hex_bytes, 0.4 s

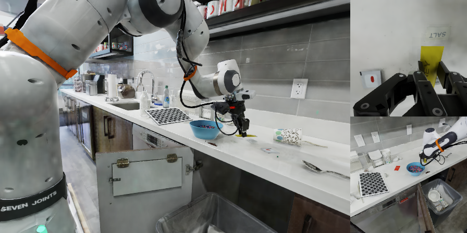R 329 243 784, 32 95 4, -11 -1 99, 26. Camera 290, 1 21 98, 100 -3 0

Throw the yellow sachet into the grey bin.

9F85DD7647D083376FFFE
